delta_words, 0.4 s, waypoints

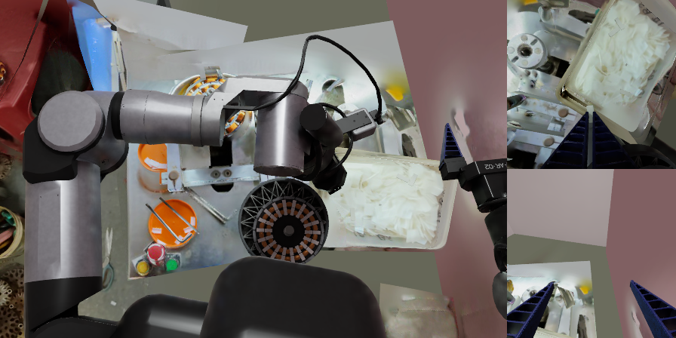R 376 756 240, -10 27 96, 99 -2 11, 103. L 143 861 186, 42 91 0, 42 -19 -89, 8. Camera 1036, 0 98 21, 100 0 0

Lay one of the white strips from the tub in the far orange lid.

L left 61 up 41 away 2 tipnear 2 ccw 5 tipright 22 close 8
